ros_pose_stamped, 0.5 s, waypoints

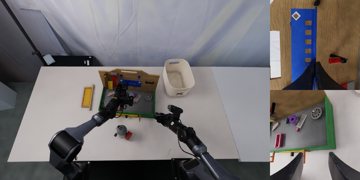R 270 -167 174, 63 35 -69, -10 -85 -52, 39. L 445 33 207, 88 -36 -32, -33 5 -94, 3. Camera -7 -1 988, 48 -3 -88, -2 -100 2
right_pose: {position: {x: 0.2700, y: -0.1666, z: 0.1736}, orientation: {x: -0.911, y: 0.133, z: -0.311, w: 0.238}}
right_gripper: {position: 0.0394}
left_pose: {position: {x: 0.4445, y: 0.0326, z: 0.2067}, orientation: {x: -0.480, y: 0.657, z: -0.494, w: 0.306}}
left_gripper: {position: 0.0026}

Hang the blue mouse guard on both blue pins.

right_pose: {position: {x: 0.2695, y: -0.1663, z: 0.1727}, orientation: {x: -0.911, y: 0.135, z: -0.306, w: 0.241}}
right_gripper: {position: 0.0403}
left_pose: {position: {x: 0.4493, y: 0.0336, z: 0.2121}, orientation: {x: -0.477, y: 0.649, z: -0.502, w: 0.314}}
left_gripper: {position: 0.0000}
